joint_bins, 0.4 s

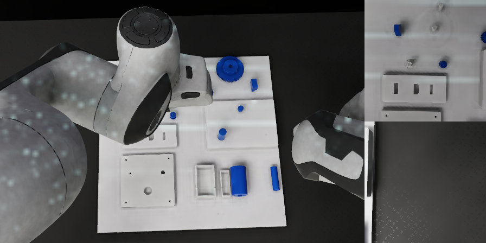R joints 26 -2 -39 -157 4 157 29, 390 -334 134, 3 4 -100, 0 -100 -4, 30. L joints -25 10 -2 -132 1 141 17, 463 8 175, -1 1 -100, 0 -100 -1, 33. Camera 147 -23 1006, 32 -2 -95, -6 -100 0

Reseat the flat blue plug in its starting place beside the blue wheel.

129 143 143 141 147 128 125 97 137 116 135 106 127 138 145 109
